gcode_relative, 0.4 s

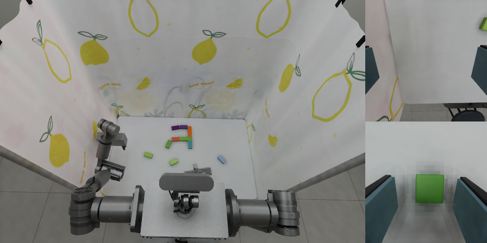R 288 -73 40, 33 9 -94, 21 -98 -2, 47. L 389 410 182, -1 0 -100, -2 -100 0, 82. Camera -99 20 1360, 50 0 -87, 2 -100 2

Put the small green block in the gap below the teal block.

T1 G91 G1 X0.7 Y-3.1 Z-18.1 A-0.1 B-0.2 C0.0 S19.4
